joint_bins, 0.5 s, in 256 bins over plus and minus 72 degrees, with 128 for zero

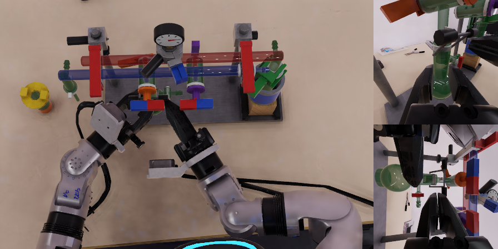R joints -59 -28 82 -12 -30 61 -23, 348 40 136, 87 47 14, -16 1 99, 3. L joints -34 34 -19 18 -37 -7 -31, 380 74 99, 69 -73 0, -73 -69 0, 24. Camera 82 29 927, 28 -2 -96, -6 -100 0

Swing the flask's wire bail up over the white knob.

126 127 130 121 126 134 132 7 128 128 128 128 128 128 128 0
